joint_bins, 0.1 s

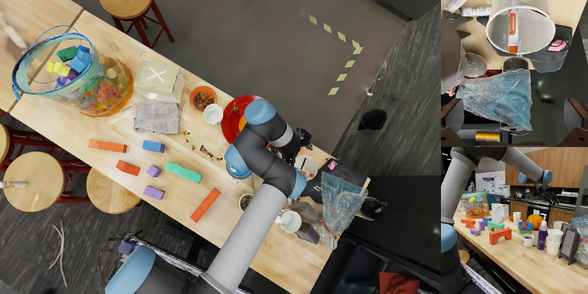R joints -194 -62 79 -110 -138 -95, 651 -207 251, -14 -73 -67, 98 -18 -1, 84. Camera 497 30 1078, 11 4 -99, 38 -92 0

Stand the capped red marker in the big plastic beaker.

128 128 128 128 128 128 255
